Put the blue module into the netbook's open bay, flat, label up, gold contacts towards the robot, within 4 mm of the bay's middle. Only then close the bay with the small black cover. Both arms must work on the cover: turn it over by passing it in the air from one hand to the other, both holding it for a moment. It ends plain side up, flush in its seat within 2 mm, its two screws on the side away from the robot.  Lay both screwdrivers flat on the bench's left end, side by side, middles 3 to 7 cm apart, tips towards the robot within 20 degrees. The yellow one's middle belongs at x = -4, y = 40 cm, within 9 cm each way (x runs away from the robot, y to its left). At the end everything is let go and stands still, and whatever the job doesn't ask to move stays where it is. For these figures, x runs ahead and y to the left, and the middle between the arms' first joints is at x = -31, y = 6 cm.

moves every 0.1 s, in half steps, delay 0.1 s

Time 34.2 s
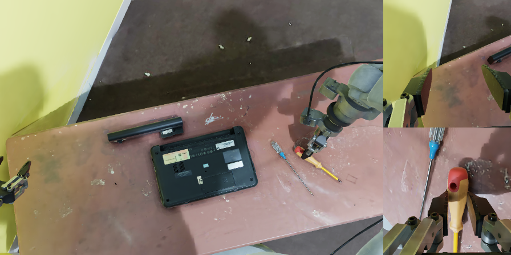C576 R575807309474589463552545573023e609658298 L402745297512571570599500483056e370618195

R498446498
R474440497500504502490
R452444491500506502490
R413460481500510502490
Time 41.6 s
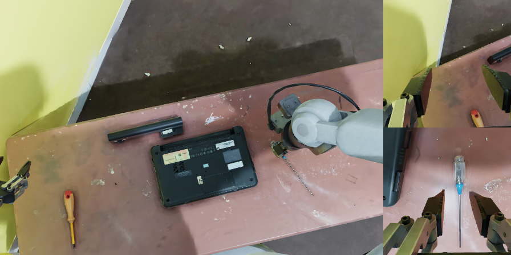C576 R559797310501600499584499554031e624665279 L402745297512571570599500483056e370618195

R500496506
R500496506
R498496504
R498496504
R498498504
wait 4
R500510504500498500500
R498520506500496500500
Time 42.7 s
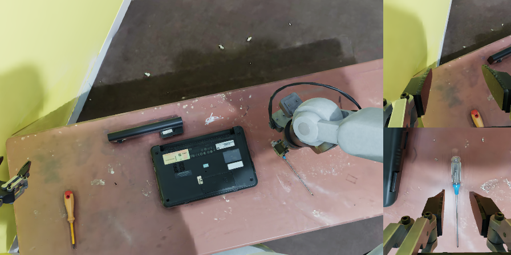C576 R559797312501600500584499555031e623665280 L402745297512571570599500483056e370618195

R496540506500494500500
R496554502500494500500e470508538
R502554496e468504540
R508544498
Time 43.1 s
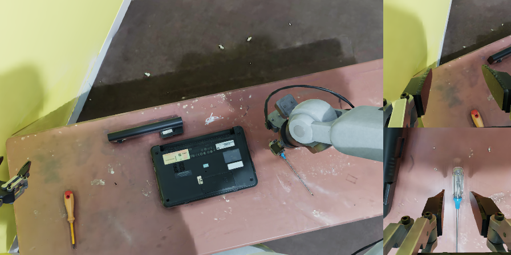C576 R557806313500600501582500558031e620667284 L402745297512571570599500483056e370618195

R506530500
R502522496
R500514494e485496517
R500508492e487492515
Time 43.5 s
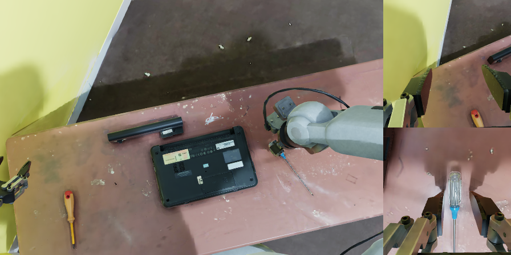C576 R558810313500600501582499557031e617668287 L402745297512571570599500483056e370618195

R500502496
R500502496
R500502496
R500502496
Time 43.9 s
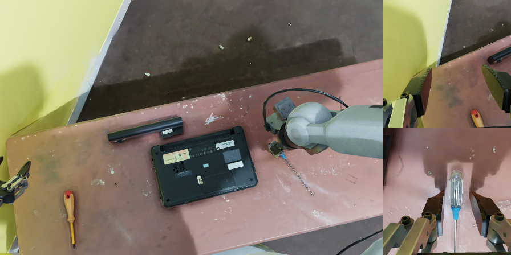C576 R558810313500600501582499558031e616667289 L402745297512571570599500483056e370618195

R500502496
R500502496
R500502496
R500502496
R500502496
R500502496
R500502496
R500502496498500500469
R500502496498500500469
R502502500500500500480
R500500500500500500488
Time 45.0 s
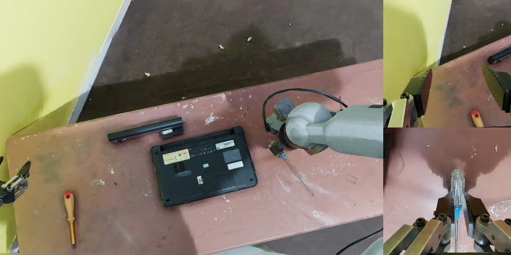C576 R558810313500600500582500558013e616667289 L402745297512571570599500483056e370618195

R500500500500500500488
R500500500500500500488
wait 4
R500492500
R500484500
R500462502
R498446504e510456501
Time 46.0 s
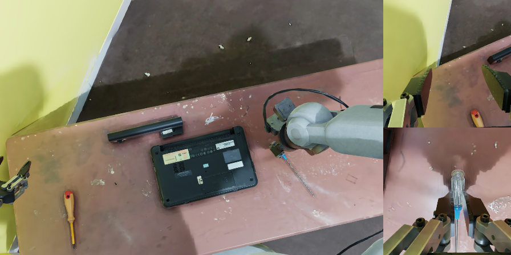C576 R559808312501600499582499558013e617665288 L402745297512571570599500483056e370618195

R482436505e506452506
R472434501500500502490
R438448491500504506490
R413464485500508508490
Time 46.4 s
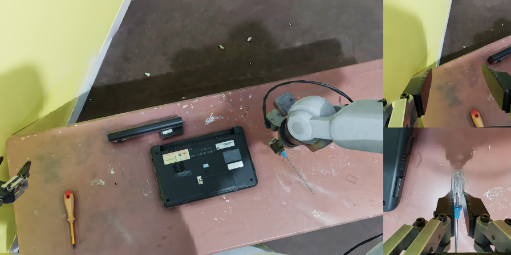C576 R554797312500600499583500555013e617659290 L402745297512571570599500483056e370618195

R381478476497508510490e451508547
R369486471495508510490e437518557
R369490471498508508490
R367494473498510508490
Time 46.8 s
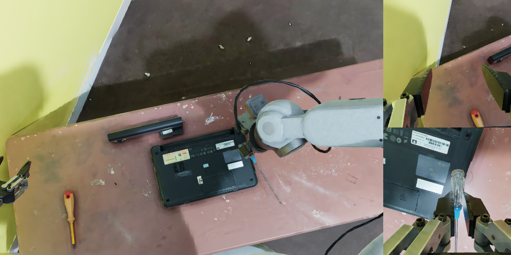C576 R529793307494600498587506549013e607663298 L402745297512571570599500483056e370618195

R368498465495508510490
R369500471495510510490
R371502471496512508490e431564518
R369502473497510510490e431572510
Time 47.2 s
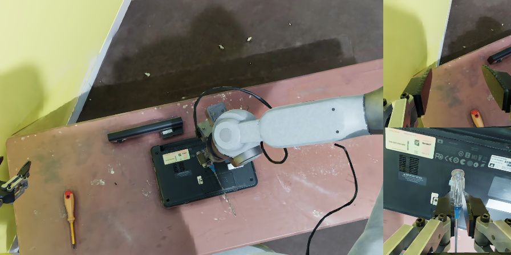C576 R503793301488599496590513542013e592672305 L402745297512571570599500483056e370618195

R367504469495512512490
R369504469495512510490
R369506473498512508490
R369508471496510508490e415570487
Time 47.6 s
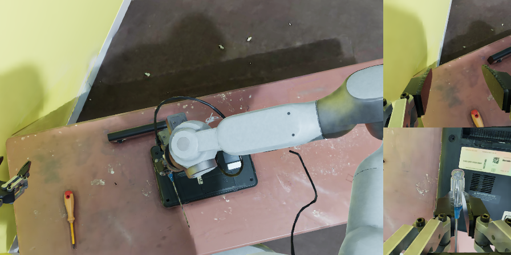C576 R476794295481598495592520533013e575685306 L402745297512571570599500483056e370618195

R371510471496510508490e417576478
R371512471495514510490
R371512473495514510490
R371514473496512508490
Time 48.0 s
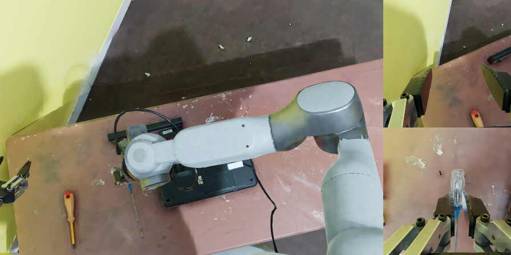C576 R449797289474596494593526525013e557697302 L402745297512571570599500483056e370618195

R383522476496510508490e414560451
R395528478498510508490e427562442
R433542484496510504490
R452544489498506502490
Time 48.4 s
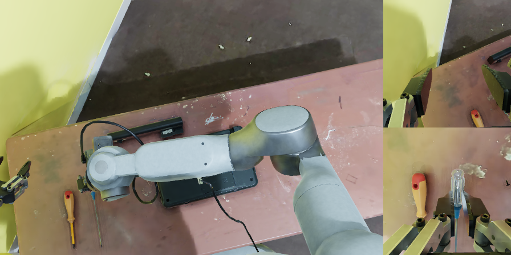C576 R428802283469595494593532519013e543707294 L402745297512571570599500483056e370618195

R482544503
R494538494e501544452
R500524496e506528470
R498512498
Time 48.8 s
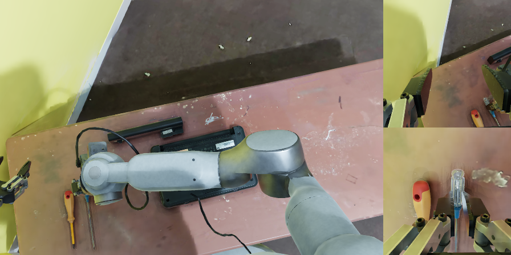C576 R426809284469595495593532518013e540714286 L402745297512571570599500483056e370618195

R496502502
R496500500
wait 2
R496500500498500500514
R496500500498500500510
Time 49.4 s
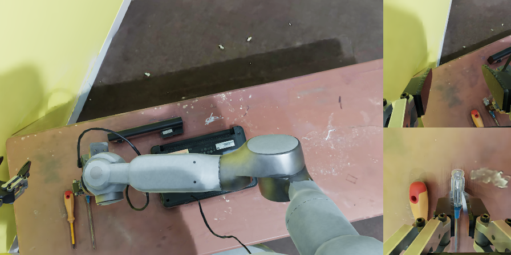C576 R426810284468594494593533517014e540715285 L402745297512571570599500483056e370618195

R498500500500500498508
R504502500
R504502500
hold
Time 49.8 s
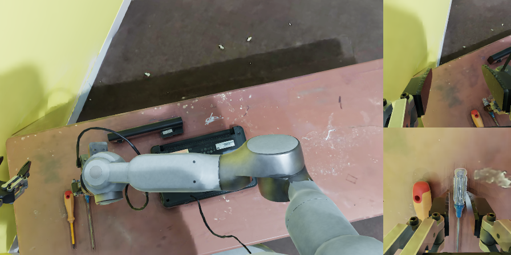C576 R425809284467594494593533517021e540715285 L402745297512571570599500483056e370618195

hold
R504496500
R506490500
R510472503
R510456507
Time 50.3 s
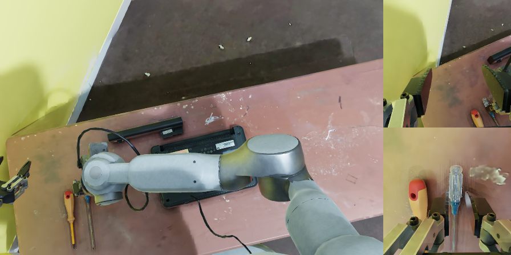C576 R428808283470595494593531518021e542715286 L402745297512571570599500483056e370618195

R520440509500500504529
R530432510500500504529
R541432512502500504520
R541428512502500504505e562494509
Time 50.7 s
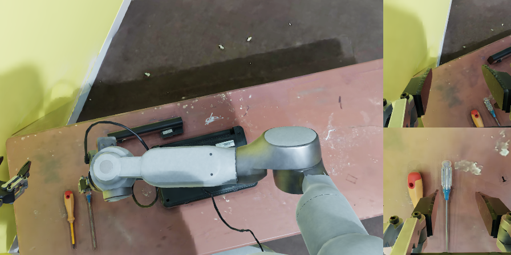C576 R436798285470595494593531517049e550713289 L402745297512571570599500483056e370618195

R532444508e546496504
R514458503
R504478498
R496488504
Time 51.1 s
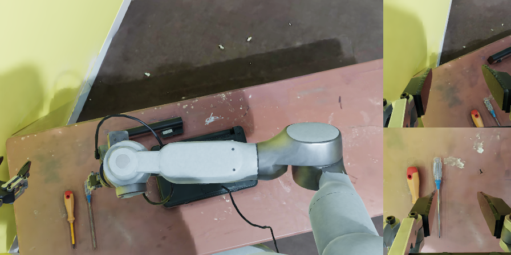C576 R441791286469595494593531518049e557712290 L402745297512571570599500483056e370618195

R494492502
R496492502
R496494502
R496494504
R496496504
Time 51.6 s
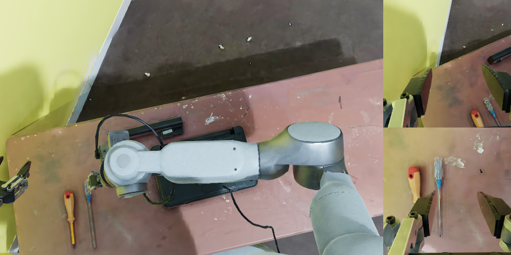C576 R441790286469595494593532518049e557712290 L402745297512571570599500483056e370618195

R496496502
hold
hold
hold
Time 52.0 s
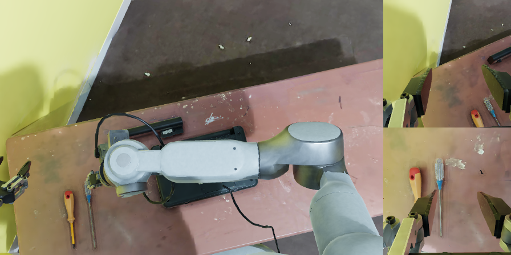C576 R441790286468595495593532517049e557712290 L402745297512571570599500483056e370618195

hold
hold
hold
hold
